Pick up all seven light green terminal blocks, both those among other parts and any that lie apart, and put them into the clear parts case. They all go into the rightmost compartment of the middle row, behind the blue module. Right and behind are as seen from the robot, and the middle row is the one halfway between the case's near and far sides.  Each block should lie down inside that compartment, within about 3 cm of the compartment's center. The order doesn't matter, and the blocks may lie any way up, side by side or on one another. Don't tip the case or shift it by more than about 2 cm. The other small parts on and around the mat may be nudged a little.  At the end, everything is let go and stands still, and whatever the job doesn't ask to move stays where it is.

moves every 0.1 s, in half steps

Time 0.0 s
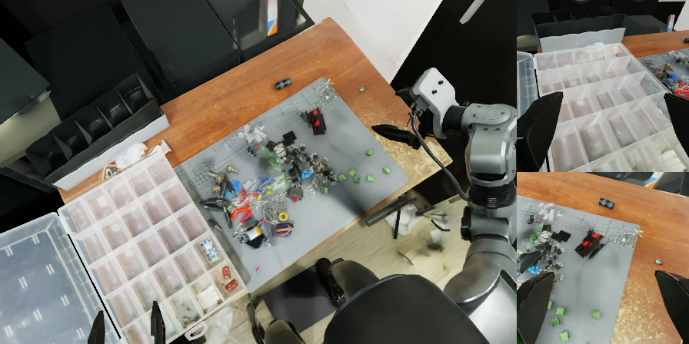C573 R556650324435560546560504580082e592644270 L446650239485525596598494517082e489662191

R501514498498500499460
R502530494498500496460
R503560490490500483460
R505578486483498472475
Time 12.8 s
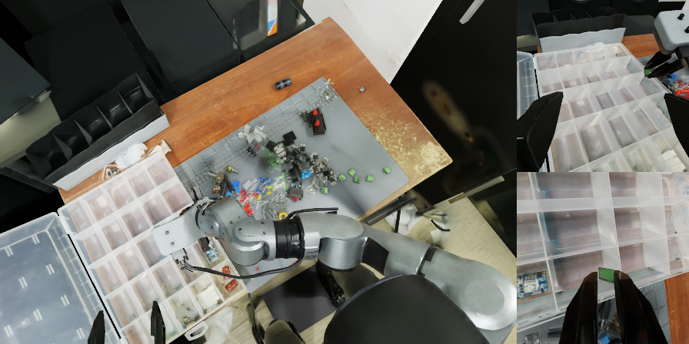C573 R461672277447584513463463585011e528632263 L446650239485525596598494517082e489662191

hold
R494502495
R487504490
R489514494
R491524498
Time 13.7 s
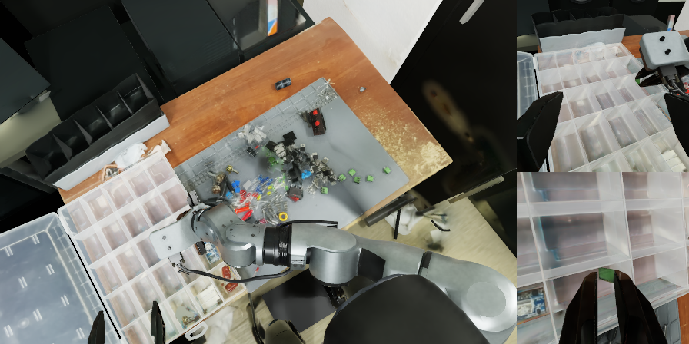C573 R458680277447583514463462585011e525630258 L446650239485525596598494517082e489662191

R497518500500500500514
R500510500502500501507
R501504498502498501505e503506502
hold
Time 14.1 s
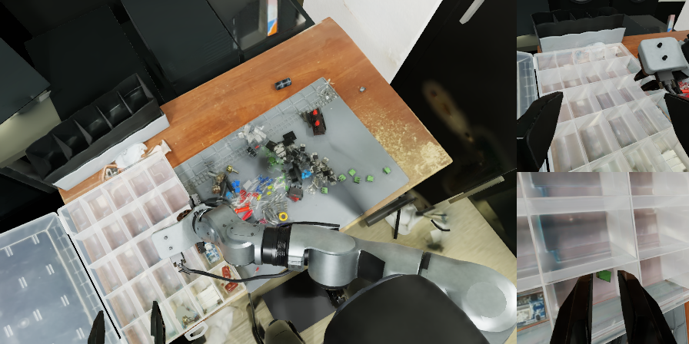C573 R458681277446583514463462585019e524630257 L446650239485525596598494517082e489662191

hold
hold
hold
hold
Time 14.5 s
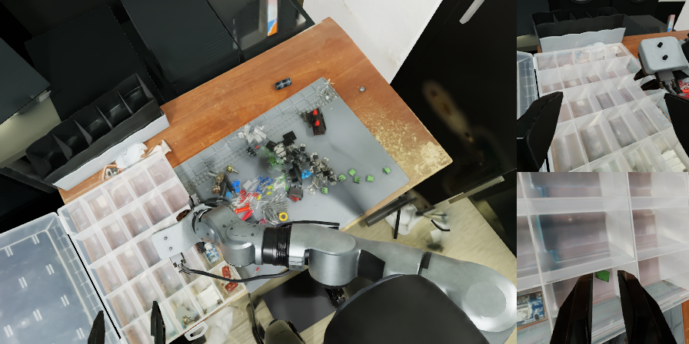C573 R458681277446583515463461584019e524630257 L446650239485525596598494517082e489662191

hold
hold
hold
hold
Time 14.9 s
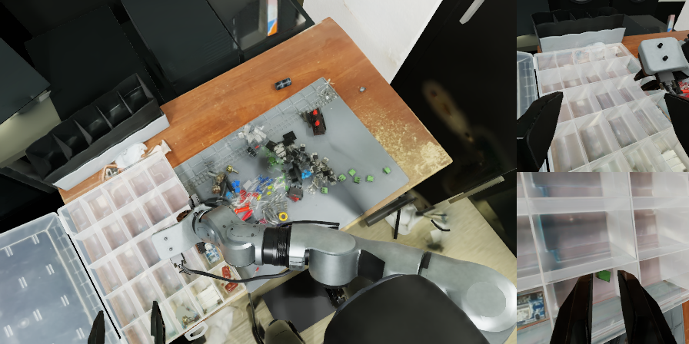C573 R458681277446583514463461584019e525631258 L446650239485525596598494517082e489662191

R503486500
R508472499
R517450498500502500507
R520434493502500501507
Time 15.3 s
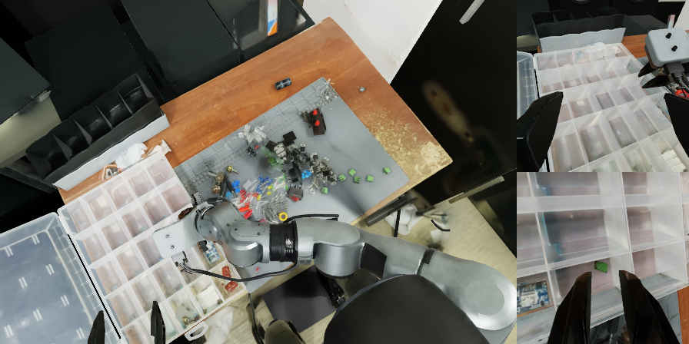C573 R461677277447584514463463585023e528633262 L446650239485525596598494517082e489662191

R549446504499506502500
R575468514494510501500
R604486521489518502500
R620488527488524506500
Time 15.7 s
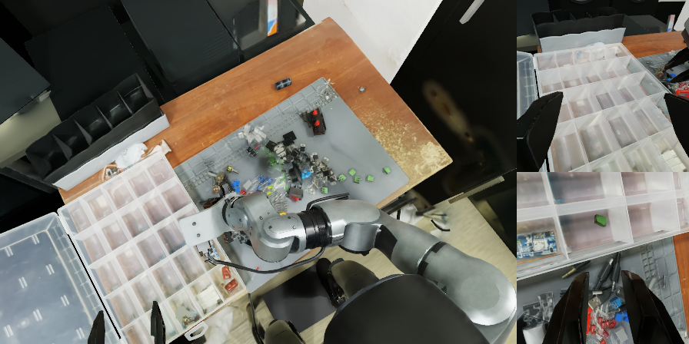C573 R473673280449585514468467589025e536638270 L446650239485525596598494517082e489662191

R631492529482530507500
R632490531481532508500
R636490539480538510500
R635486547482542511500
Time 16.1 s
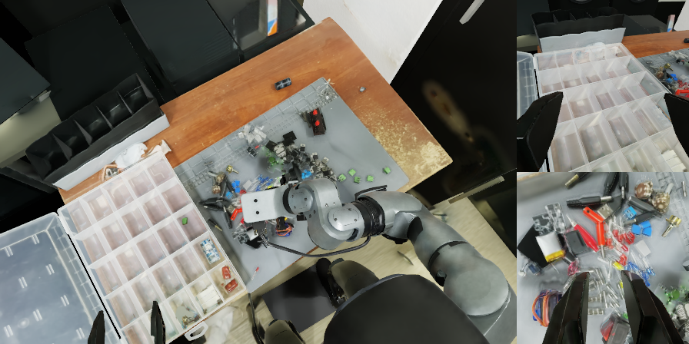C573 R502676285452587511489482598025e558647275 L446650239485525596598494517082e489662191

R635482557486544512500
R637482561487544510500
R633488553486540509500
R626488552486536509500
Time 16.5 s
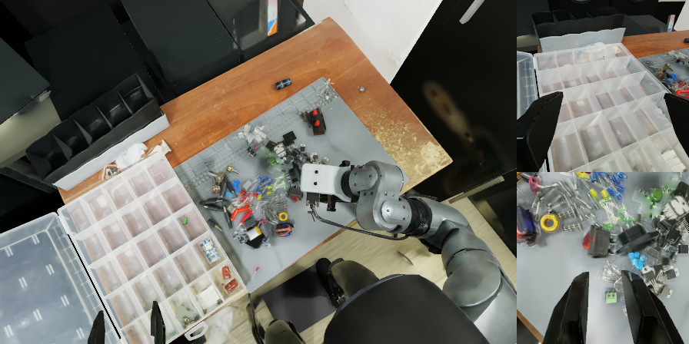C573 R528676294454587514515492599025e577651270 L446650239485525596598494517082e489662191

R612492544488528509500
R599496542491524508500
R580500537495518506500e554490471
R572508534498514503500e545486476
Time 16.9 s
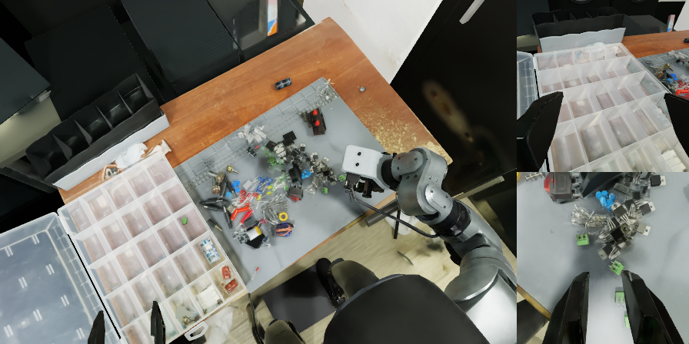C573 R544677299453587513527500596025e588651264 L446650239485525596598494517082e489662191

R552512524499510502500
R537512518499508502500
R524506515
R516504509
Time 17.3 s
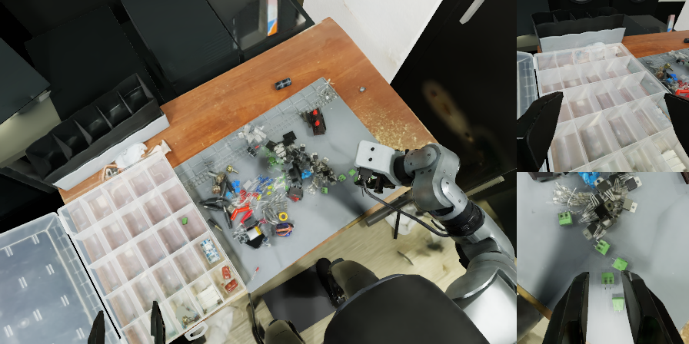C573 R549679301452587513529501596025e592650262 L446650239485525596598494517082e489662191

R511500506
R509500504
R509500504
R506500505
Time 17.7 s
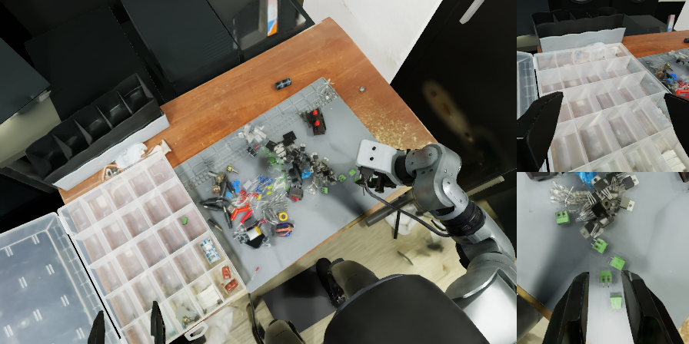C573 R550679301452587514530501595025e592650262 L446650239485525596598494517082e489662191

R505500504
hold
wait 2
R503510500500498500500
R501520498500494500500
